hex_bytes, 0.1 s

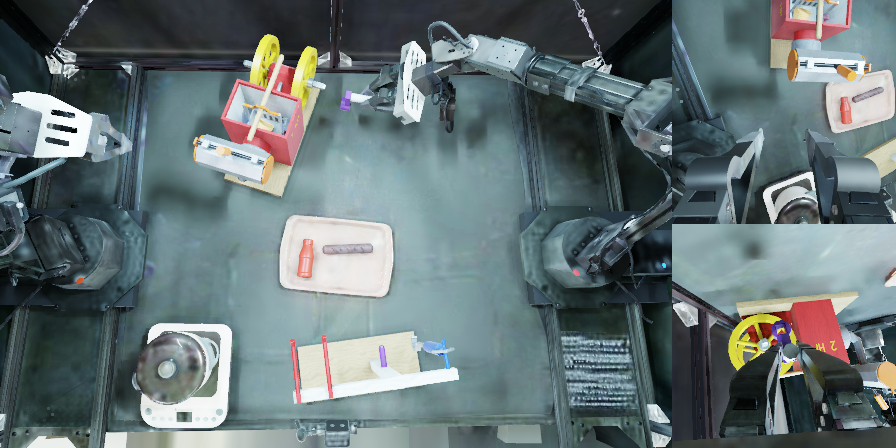R 83 727 409, -69 73 0, -15 -15 -98, 13. L -269 514 220, 29 95 12, 93 -25 -26, 33. Camera 850, 4 97 22, 100 -4 0

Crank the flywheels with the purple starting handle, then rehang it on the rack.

8048807F17F281772FFFF800800800800800800749
